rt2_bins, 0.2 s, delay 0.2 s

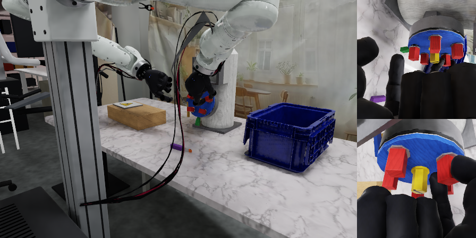R 500 -84 162, 68 -22 -70, 21 -86 47, 15, tips -10 -145 193, -1 -159 185, -30 -138 94, -13 -136 83, 2 -128 80. L 447 92 150, 57 3 -82, 5 -100 0, 25, tips -32 150 185, -21 173 181, -29 139 86, -18 136 76, 1 130 70. Camera -291 -662 371, 70 65 -29, 68 -73 0

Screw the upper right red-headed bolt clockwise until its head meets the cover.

0 129 129 127 151 129 120 255 128 128 128 128 128 128 128 128 128 128 128 128 128 128 128 128 128 128 128 128 128 178 128 128 128 128 128 128 128 128 128 128 128 128 128 128 128
